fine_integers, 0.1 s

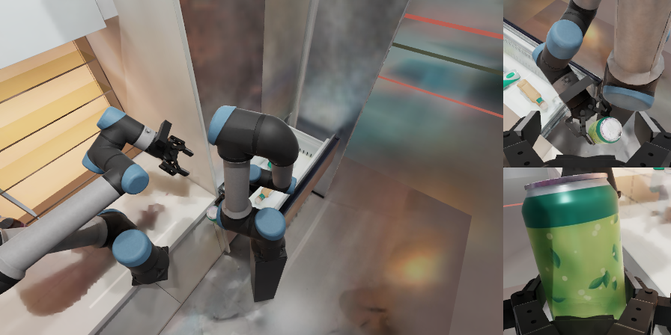R 152 -47 358, -45 81 -38, 88 48 -4, 66. L 206 14 698, -14 -67 -73, -98 18 2, 84. Camera -386 -110 1381, 61 -11 -78, -18 -98 0
15222,-4738,35795,-10524,-17212,-6639,6594,20552,1357,69753,15908,-19060,6129,8450

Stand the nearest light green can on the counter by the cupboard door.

15226,-4739,35795,-10524,-17215,-6640,2628,20693,-818,63010,13605,-21218,5952,8425
